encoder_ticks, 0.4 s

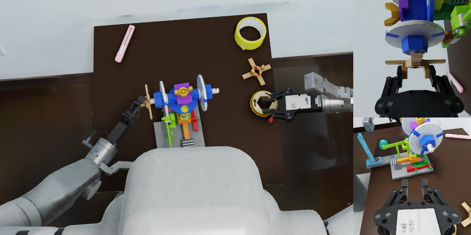R joints 45 58 -90 -57 67 -37 70, 360 -228 192, 6 95 -32, 99 -9 -7, 24. L joints -6 43 66 -79 54 9 44, 382 109 165, 80 -60 0, 4 5 -100, 43. Camera 10 23 1291, 28 -1 -96, -3 -100 0
2557,2705,1024,1394,2811,1622,2839,24,1978,2542,2798,1144,2663,2146,2550,43

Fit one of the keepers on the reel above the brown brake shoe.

2557,2705,1024,1394,2811,1622,2839,24,1974,2528,2801,1145,2668,2155,2540,30
